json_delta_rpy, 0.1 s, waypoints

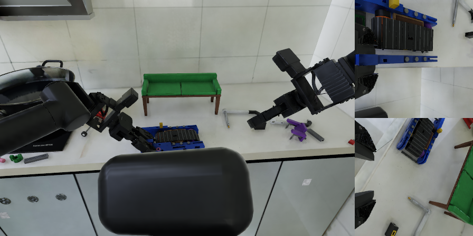R 483 -278 172, 55 31 -77, 50 -87 1, 53. L 533 59 47, 4 -70 -71, -100 -5 -1, 16. Camera -67 20 562, 83 -7 -55, -8 -100 0

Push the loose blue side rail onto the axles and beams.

{"right": {"position": {"x": -0.1, "y": 0.0, "z": 0.2}, "rotation": {"roll": -0.3, "pitch": -0.5, "yaw": 0.3}, "grip": 0.65}, "left": {"position": {"x": 2.8, "y": 6.3, "z": -1.8}, "rotation": {"roll": 0.1, "pitch": 0.1, "yaw": 0.2}, "grip": 0.00}}
